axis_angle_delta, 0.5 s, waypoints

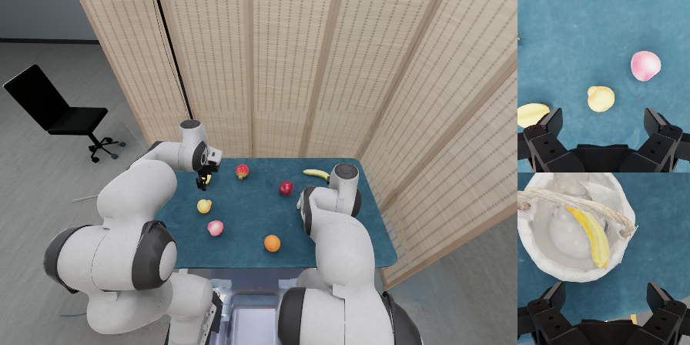R 377 -336 251, 14 -21 -97, -11 -97 19, 85. L 462 245 287, 0 0 -100, -100 6 0, 85. Camera -114 -16 1083, 63 3 -78, 6 -100 1

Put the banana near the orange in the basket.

done
